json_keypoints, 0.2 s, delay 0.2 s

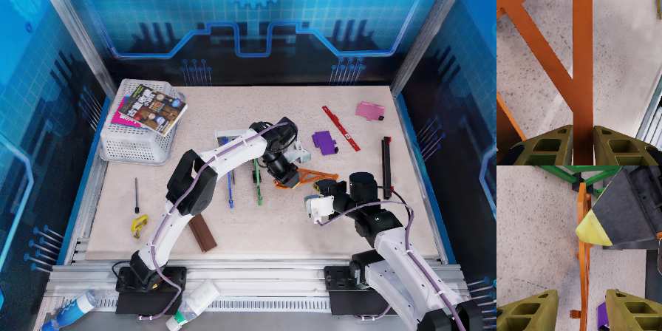R 230 -186 128, 60 53 -60, 66 9 74, 31. L 276 -121 90, -30 -51 -81, -72 -44 54, 13. Camera -151 12 970, 49 1 -87, 0 -100 -1
{"right": {"points": [158.1, -249.7, 199.5, 213.4, -188.7, 108.5, 247.4, -184.1, 146.8]}, "left": {"points": [311.6, -60.0, 187.3, 264.1, -127.8, 99.0, 287.5, -113.4, 81.3]}}

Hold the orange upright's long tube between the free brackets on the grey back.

{"right": {"points": [173.1, -241.6, 192.4, 237.3, -182.1, 106.3, 268.1, -177.7, 147.9]}, "left": {"points": [308.8, -52.2, 209.1, 265.9, -119.5, 119.0, 279.7, -110.4, 107.8]}}
